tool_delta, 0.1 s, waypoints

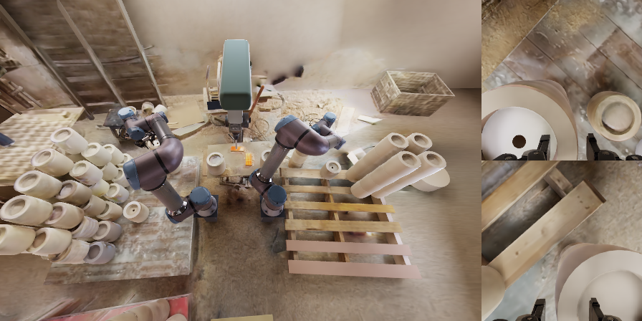R 587 1126 826, 0 100 0, -71 0 70, 45. L -641 1004 725, 0 100 0, -71 0 -71, 38. Camera 1403, 0 86 52, 100 0 0

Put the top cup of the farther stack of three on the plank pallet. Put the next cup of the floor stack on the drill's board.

R500500509500501500460 L500500501500499500462
